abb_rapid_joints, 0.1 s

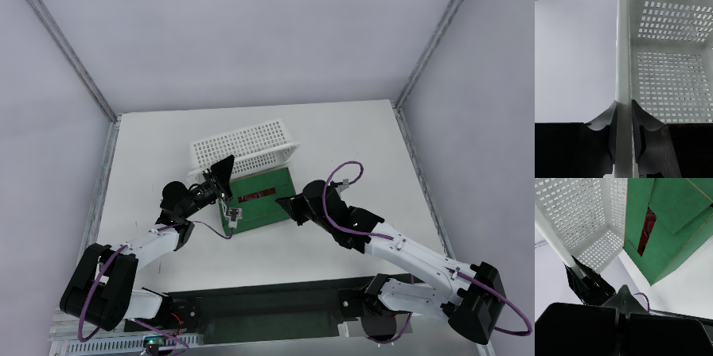R joints 46 65 49 -20 12 106, 258 -47 197, 68 42 -60, -58 -19 -79, 0. L joints -23 83 31 57 35 99, 361 82 243, 53 -85 6, 20 6 -98, 19. Camera -85 13 959, 48 -3 -88, -6 -100 0
T_ROB_R: MoveAbsJ [45.8,65.4,48.6,-20.4,11.9,106.5], vmax, fine, tool0;
T_ROB_R: g_MoveTo 0.0;
T_ROB_L: MoveAbsJ [-22.9,83.0,31.0,57.1,35.2,99.5], vmax, fine, tool0;
T_ROB_L: g_MoveTo 19.4;

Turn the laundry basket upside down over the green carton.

T_ROB_R: MoveAbsJ [48.1,70.8,50.0,-14.1,15.8,109.8], vmax, fine, tool0;
T_ROB_L: MoveAbsJ [-25.8,82.3,26.0,63.9,32.6,102.0], vmax, fine, tool0;
T_ROB_L: g_MoveTo 0.0;
